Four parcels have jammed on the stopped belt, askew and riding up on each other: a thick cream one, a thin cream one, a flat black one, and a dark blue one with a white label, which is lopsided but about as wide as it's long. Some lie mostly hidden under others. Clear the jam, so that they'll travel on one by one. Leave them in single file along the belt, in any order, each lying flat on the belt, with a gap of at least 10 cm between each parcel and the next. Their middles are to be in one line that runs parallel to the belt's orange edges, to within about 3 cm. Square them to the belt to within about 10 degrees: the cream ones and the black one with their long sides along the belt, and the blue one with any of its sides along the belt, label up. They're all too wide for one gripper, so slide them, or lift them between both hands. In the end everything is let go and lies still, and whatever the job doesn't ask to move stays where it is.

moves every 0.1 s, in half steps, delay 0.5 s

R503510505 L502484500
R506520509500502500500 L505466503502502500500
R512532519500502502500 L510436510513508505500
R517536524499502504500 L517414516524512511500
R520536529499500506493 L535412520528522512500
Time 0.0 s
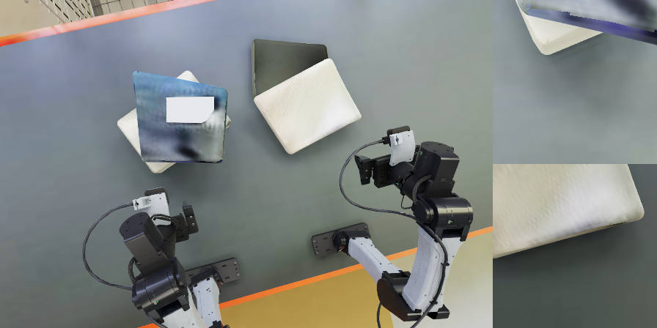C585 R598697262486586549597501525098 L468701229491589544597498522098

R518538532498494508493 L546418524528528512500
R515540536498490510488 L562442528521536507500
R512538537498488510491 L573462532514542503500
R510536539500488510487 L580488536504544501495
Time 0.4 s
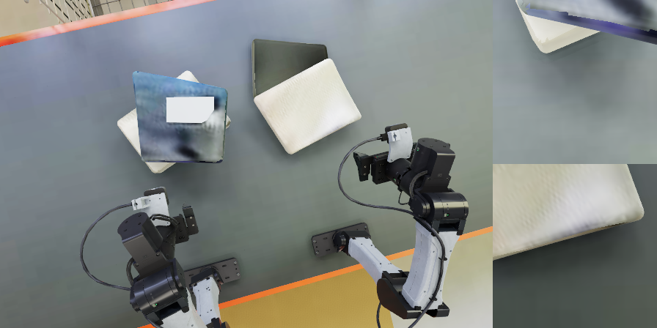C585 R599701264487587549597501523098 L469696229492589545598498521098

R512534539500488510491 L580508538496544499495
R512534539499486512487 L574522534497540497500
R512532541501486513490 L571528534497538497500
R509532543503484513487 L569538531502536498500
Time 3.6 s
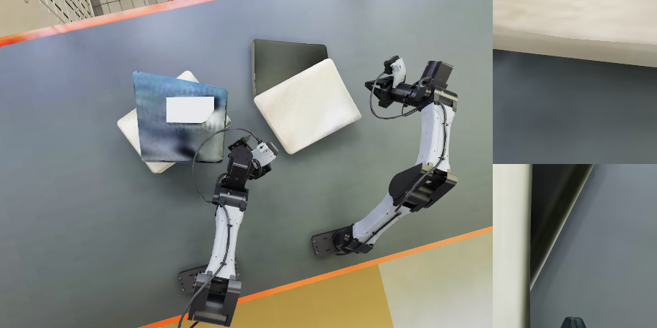C585 R618750320440569540575531559000 L533754271545569557567517427083

R456504503512484509500 L532510540507512497500
R451512490506484509500 L530496541509510498500
R454510486507486508500 L528484541509508496500
R460504487507488508500 L527480536509508496500
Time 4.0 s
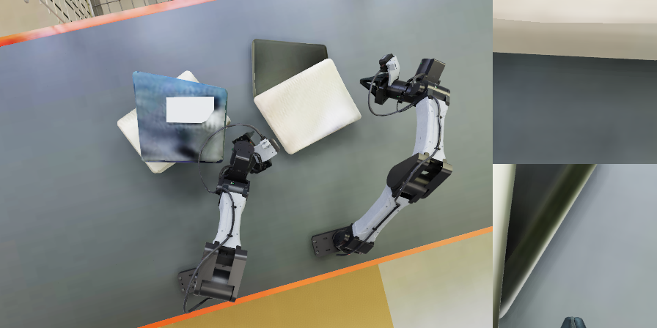C585 R617757323434564539570532564000 L536766274548569555562518424083

R463492490507490506500 L526482532507508495500
R467478493509492506500 L525484528505508497500
R469474493511492504500 L523486525505506497500
R469466493511492504500 L524486523505506497500
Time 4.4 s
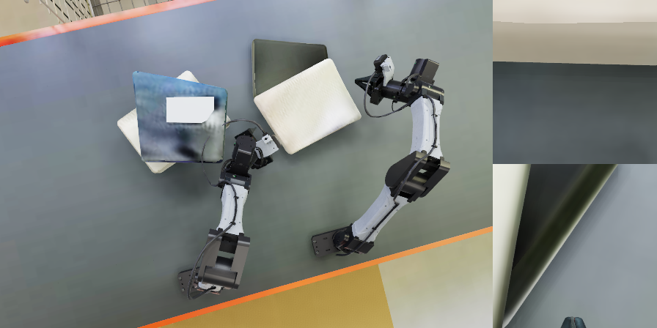C585 R612760323431562538566531569000 L538770279549569554560518422083

R470458496513492505500 L524488523505506497500
R475454501514492503500 L520490521503506497500
R479454504514494503500 L517490514503506497500
R483454504514494503500 L516490512503506497500
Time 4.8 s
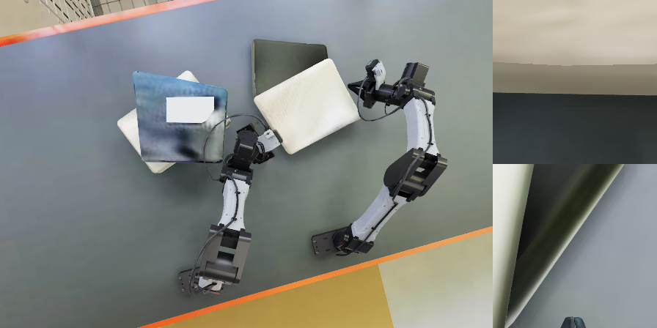C585 R610765321430562535564534569000 L540769282549568554560519422083

R483454504513494505500 L516488510505506497500
R485454505513494505500 L514488509503506497500
R485454505513494505500 L514488509503506497500
R487460505512494503500 L513490507502504498500
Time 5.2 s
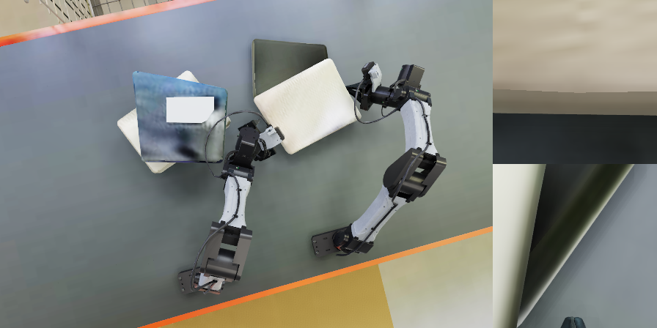C585 R608766319429562534563534570000 L541769284550568554559519422083

R489474502508496502500 L509496504
R494490501 L506500501
hold
R502504500
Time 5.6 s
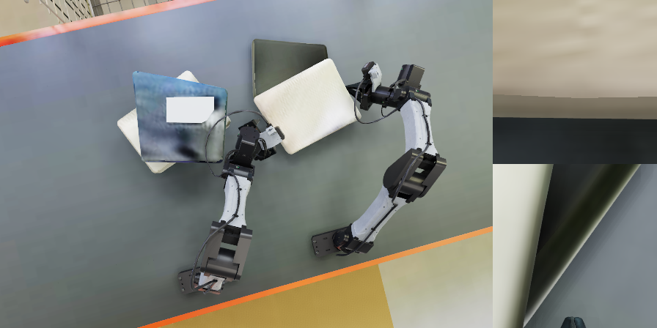C585 R607764320429561534563533571000 L541769285550567554559519422083

R502504500
R502504500
R502504500
R502504500
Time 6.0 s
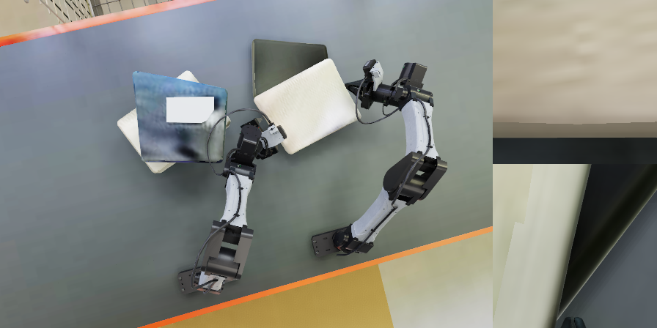C585 R605759320427559536561530573000 L543768285552566554558519421083

R502504500
R502504500
R502504500
hold
R502504500
hold
R502504500
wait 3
R496504499 L501498506502500500500
R493504496502500500500 L501498513
R483506492500496502500 L510494512504502499500
R470506485497494505500 L515490507505506497500
R455502482496492509500 L525480505508508493500
R441502477493488515500 L538470504508512491500
R430496473490486518500 L546458504510514490500
R420488473491484521500 L554442504513516486500
R422462475493484521500 L554418505514516484500
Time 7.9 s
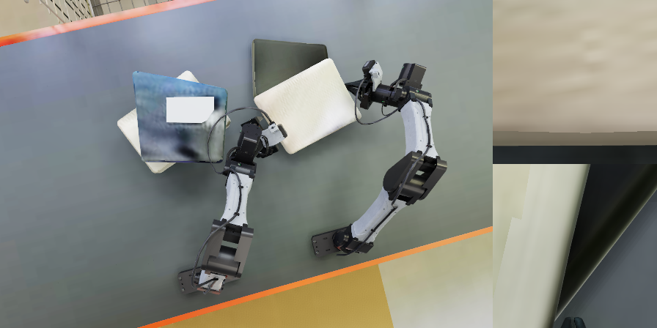C585 R605760320427559536560530574000 L543767286552566554557520421083

R423436477495484522500 L554394505516516485500
R428412483498484520500 L552372505516516485500
R431390487504486519500 L550350505520514484500
R432404494508486518500 L553350509525516481500
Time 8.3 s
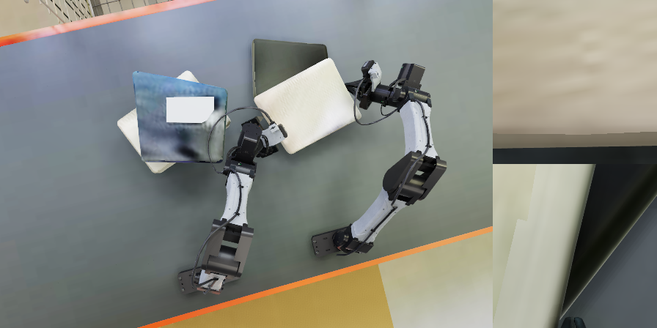C585 R605761320427558536560529574000 L543767286552566554557521420083

R436420494510486519500 L557360512527516479500
R438426493506486518500 L556368508525516479500
R439426489502488519500 L555366502523516480500
R440430491506488518500 L554366504525516479500
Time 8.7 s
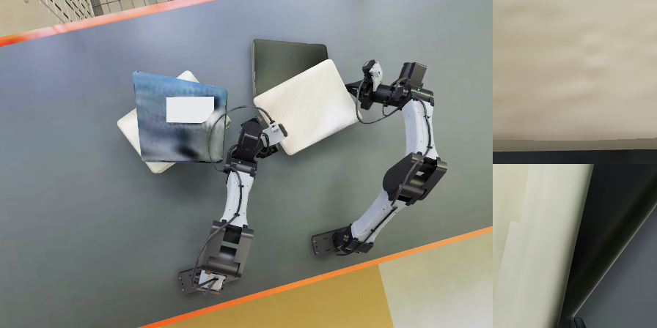C585 R604757319427560533560534573000 L542767285550571550556518419083

R442426494508488518500 L554356505527518479500
R442420492506488518500 L554356504525518479500
R444426492506488518500 L554364504525518479500
R444436494506488518500 L554372505525518479500
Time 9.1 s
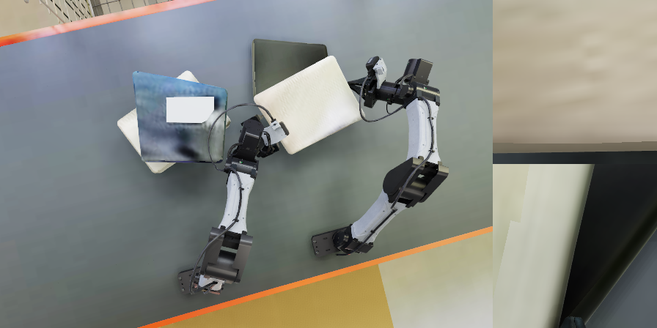C585 R604750319427559533560532574000 L542762286549571551557518420083

R443446490504488517500 L553384501525518481500
R443452490504488517500 L553390501523518480500
R443454490504488517500 L553392501523518480500
R443454490504488517500 L553390501523518480500
